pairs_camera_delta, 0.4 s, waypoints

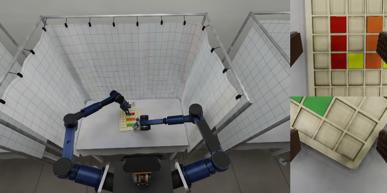R -59 270 1392, -16 36 92, 80 -50 34, 74. L -143 143 1433, 31 50 81, 12 83 -55, 73. Camera 1337, 0 -55 -83

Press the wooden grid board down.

R: position x=-3 y=-14 z=-21 rotation rx=-0.6 ry=+0.7 rz=-0.5 grip=+1 | L: position x=-1 y=-14 z=-20 rotation rx=+0.1 ry=+0.0 rz=-0.1 grip=+1
